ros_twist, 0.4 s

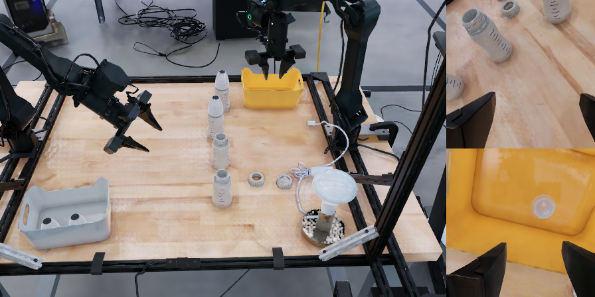R 221 -271 114, -2 0 -100, 25 -97 0, 41. L -80 81 122, -11 -74 -66, -83 43 -34, 61. Camera -873 -73 813, 74 -3 -68, -3 -100 1

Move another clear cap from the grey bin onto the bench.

right_twist: {linear: {x: 0.024, y: -0.032, z: -0.043}, angular: {x: -0.02, y: 0.01, z: -0.40}}
right_gripper: {position: 0.040}
left_twist: {linear: {x: -0.212, y: 0.182, z: -0.003}, angular: {x: 0.81, y: -0.53, z: -0.76}}
left_gripper: {position: 0.059}
